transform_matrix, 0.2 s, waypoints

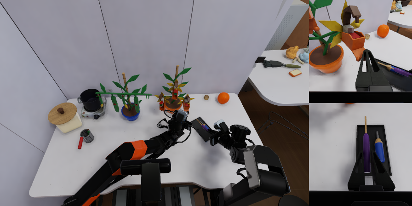R 327 -312 63, 76 41 -50, 47 -88 0, 12. L 392 -197 147, 83 -55 -6, -55 -83 2, 0. Camera -88 -18 814, 64 -1 -77, -2 -100 -1
right matrix: 0.446 0.473 0.760 0.327 0.235 -0.881 0.411 -0.312 0.864 -0.005 -0.504 0.063; gripper: 0.012
left matrix: 0.062 -0.552 0.832 0.392 -0.022 -0.834 -0.552 -0.197 0.998 0.016 -0.063 0.147; gripper: 0.000

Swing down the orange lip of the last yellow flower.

right gripper: 0.000
left matrix: 0.066 -0.551 0.832 0.401 -0.036 -0.834 -0.550 -0.192 0.997 0.006 -0.074 0.119
